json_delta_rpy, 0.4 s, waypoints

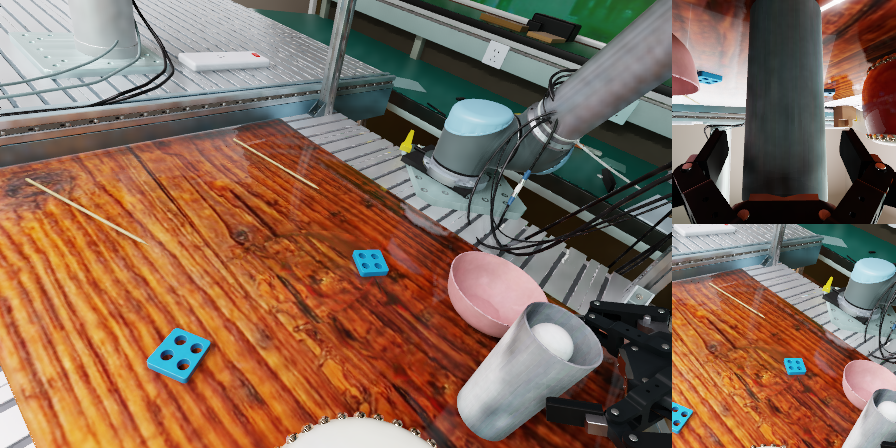R 445 295 104, 31 -81 -50, 93 36 -1, 89. Camera 753 242 364, -66 -45 -60, -67 71 21

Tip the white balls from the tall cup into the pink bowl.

{"arm": {"position": {"x": 1.7, "y": -3.9, "z": -6.9}, "rotation": {"roll": 0.0, "pitch": -0.1, "yaw": -0.1}, "grip": 0.61}}
